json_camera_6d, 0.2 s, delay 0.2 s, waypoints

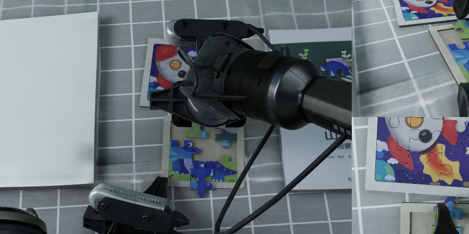R 39 -9 754, 0 14 99, 100 3 -1, 34. L -19 90 731, 24 -61 76, 96 24 -12, 0. Camera 711, -2 -43 -90
{"right": {"position": [0.039, -0.009, 0.754], "rotation": [0.027, -0.990, 0.137, 1.000, 0.026, -0.008], "gripper": 0.034}, "left": {"position": [-0.019, 0.090, 0.731], "rotation": [0.108, -0.756, -0.645, 0.965, 0.237, -0.116], "gripper": 0.000}}

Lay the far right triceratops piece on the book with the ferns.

{"right": {"position": [0.055, 0.015, 0.738], "rotation": [0.035, -0.998, 0.055, 0.999, 0.036, 0.016], "gripper": 0.035}, "left": {"position": [-0.019, 0.091, 0.731], "rotation": [0.100, -0.761, -0.641, 0.966, 0.228, -0.120], "gripper": 0.000}}
